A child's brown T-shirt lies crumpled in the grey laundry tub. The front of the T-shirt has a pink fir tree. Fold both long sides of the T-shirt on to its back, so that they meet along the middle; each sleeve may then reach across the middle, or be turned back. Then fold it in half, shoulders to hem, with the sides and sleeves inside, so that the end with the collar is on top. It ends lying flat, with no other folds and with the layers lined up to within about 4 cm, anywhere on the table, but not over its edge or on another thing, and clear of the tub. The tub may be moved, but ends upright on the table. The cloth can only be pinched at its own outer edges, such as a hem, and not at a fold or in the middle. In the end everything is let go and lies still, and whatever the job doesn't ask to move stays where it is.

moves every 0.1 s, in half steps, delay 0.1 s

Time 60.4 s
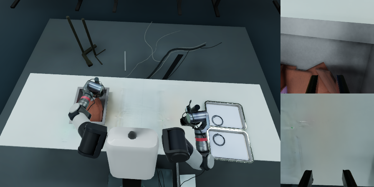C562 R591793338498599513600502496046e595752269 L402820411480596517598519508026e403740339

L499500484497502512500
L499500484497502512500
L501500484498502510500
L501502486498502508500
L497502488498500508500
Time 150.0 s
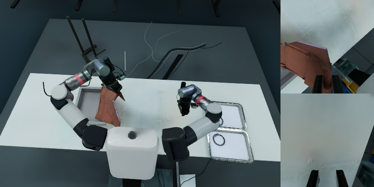C562 R588796358504594466511466407025e607709325 L468745373528593477572464441012e397686345

L521514485498506502490e515500511
L506504498
hold
hold
hold
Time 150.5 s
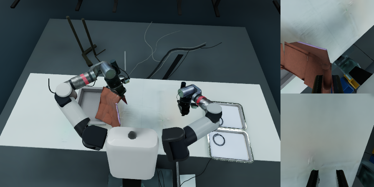C562 R588796358504594466511466407025e607709325 L469746373528593477571464440012e401687349

L508510504500498500490e504504504
L527536519502496500490e517518515
L550574536506494498490e533542531
L574612543508492494490e546566538
L596642540508490490490e560588539
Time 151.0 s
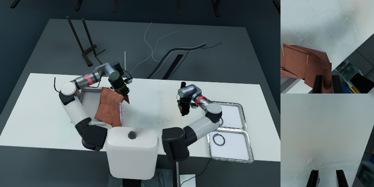C562 R588796358504594466511466407025e607709325 L479759380531594483573465442012e408696353

L615666525507490488490e572610535
L630682502507490484490e579628522
L645684473505492476490e584640504
L656672441505496472490e585644482
L660652411503496468490e586640462
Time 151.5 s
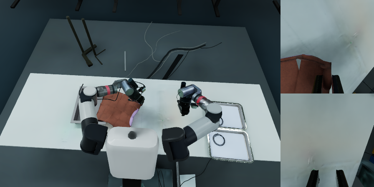C562 R588796358504594466511466407025e607709325 L514803381549587495571457444012e427725355

L663620387500498464490e584628444
L651590375498498464490e577612432
L636556374496498464490e569592429
L613530387495498470490e557568435
L584512412495498476490e544546448
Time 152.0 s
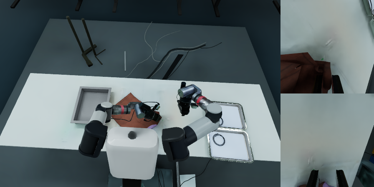C562 R588796358504594466511466407025e607709325 L553823351575566496554436446012e445751342

L552504446497500486490e527526467
L519502477e509512486
L506500496
hold
hold
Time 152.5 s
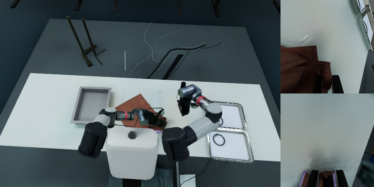C562 R588796358504594466511466407025e607709325 L557823346577564496552434446012e449755337

hold
hold
hold
hold
L500496500500500498515
L500494500500500498515
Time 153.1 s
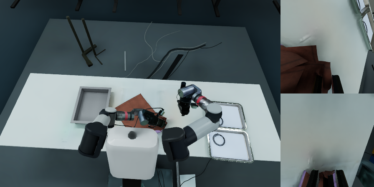C562 R588796358504594466511466407025e607709325 L557823346578563495551433446019e449755337

L498486500500500500511
L496482502
L498450502
L496422502
L498444506
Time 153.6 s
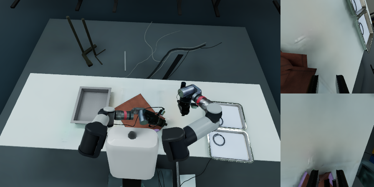C562 R588796358504594466511466407025e607709325 L558811345578563495551432447025e446754339

L498482506
L496504504
L496502502
L496502502
hold
